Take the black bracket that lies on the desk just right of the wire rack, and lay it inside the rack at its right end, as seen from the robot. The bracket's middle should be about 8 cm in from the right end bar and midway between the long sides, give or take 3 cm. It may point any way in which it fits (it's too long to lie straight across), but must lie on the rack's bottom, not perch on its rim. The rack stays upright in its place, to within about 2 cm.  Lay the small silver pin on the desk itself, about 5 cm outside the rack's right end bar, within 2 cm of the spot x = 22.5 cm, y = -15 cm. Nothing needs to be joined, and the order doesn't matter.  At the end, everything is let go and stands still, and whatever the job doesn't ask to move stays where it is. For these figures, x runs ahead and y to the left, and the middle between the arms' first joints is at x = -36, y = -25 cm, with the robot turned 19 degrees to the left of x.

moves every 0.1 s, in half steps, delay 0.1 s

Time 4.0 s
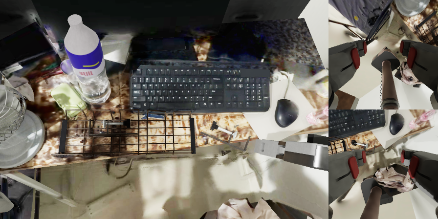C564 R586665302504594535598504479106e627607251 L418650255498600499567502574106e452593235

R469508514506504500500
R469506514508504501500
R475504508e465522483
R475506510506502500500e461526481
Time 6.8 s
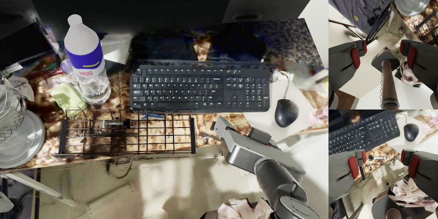C564 R564674318515581557591510461106e598617236 L418650255498600499567502574106e452593235

R486500503
R486500503502500500500
R488498503
R488498501
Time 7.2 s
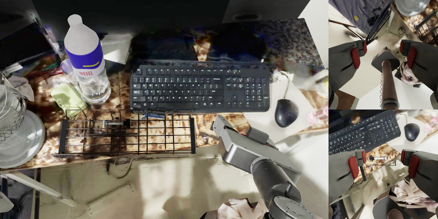C564 R564674319516580557591510460106e597617235 L418650255498600499567502574106e452593235

R488500501502500502500e489504489
R486500503e487504487
R486502499
R488500501
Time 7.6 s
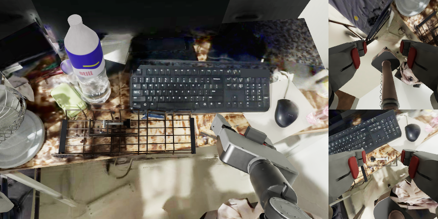C564 R562674319516580558591511460106e596617234 L418650255498600499567502574106e452593235

R488500503502500500500
R488500503
R488500501
R488498501
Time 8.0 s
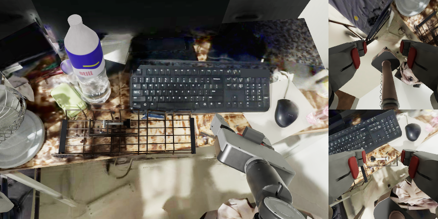C564 R562675320517580558591511459106e595617234 L418650255498600499567502574106e452593235

R490498499
R490498499
R490498499
R492498499
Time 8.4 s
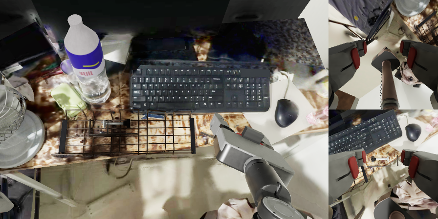C564 R562675320517579558591511459106e595616234 L418650255498600499567502574106e452593235

R494500500
R496500500
hold
hold
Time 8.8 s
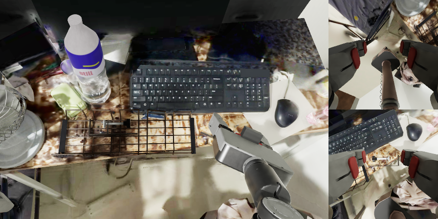C564 R561675320516579558591511459106e595616234 L418650255498600499567502574106e452593235

hold
R496510506
R493520512
R495524512
R495518508
R495518508
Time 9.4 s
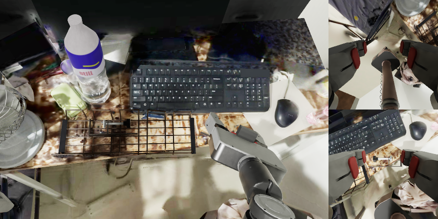C564 R559678322516579559591511460106e594616234 L418650255498600499567502574106e452593235

R495520510
R497520510
R495518510
R498510504e502504498 Le500500500
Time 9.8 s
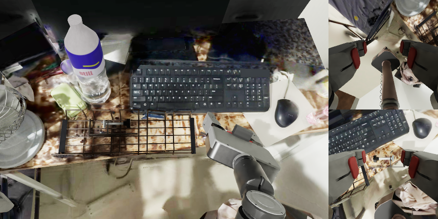C564 R558683324516579559591511460106e594615234 L418650255498600499567502574106e452593235

R498510504502498500500e502506496
R496512506
R500514502500500500495
R500514502500500500495
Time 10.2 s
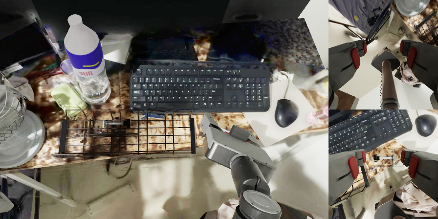C564 R558685325515579559591512461101e594616233 L418650255498600499567502574106e452593235

R498512502500500500507
R500512502
R500512502
R500508502500500500506
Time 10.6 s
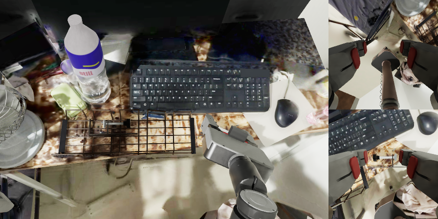C564 R558688325516579559591512460104e594616233 L418650255498600499567502574106e452593235

R500506500
R500508500
R500508500
R500506500
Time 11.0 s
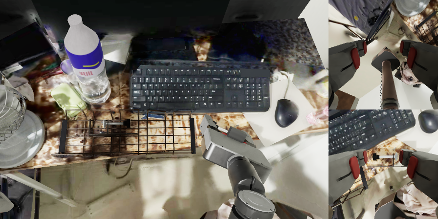C564 R557689325515579559591512461099e594616233 L418650255498600499567502574106e452593235

R500506500500500500505
R500506500
R500506500
R500504500500500500507
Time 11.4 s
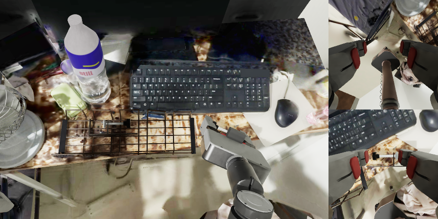C564 R557691325515579559591512461102e594616233 L418650255498600499567502574106e452593235

R500504500
R500504500
R502502500500500500494
R502500500500500500492
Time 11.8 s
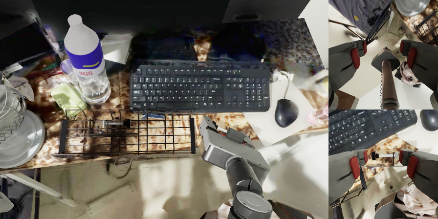C564 R557691325515579559591512461084e594617233 L418650255498600499567502574106e452593235

R500500500500500500505
hold
hold
hold
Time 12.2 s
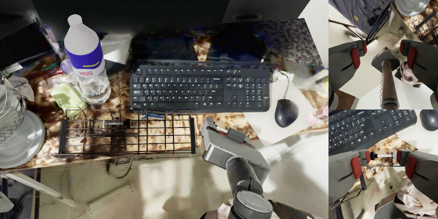C564 R557691325515579559591512461091e594617233 L418650255498600499567502574106e452593235

hold
hold
R500500500500500500506
hold
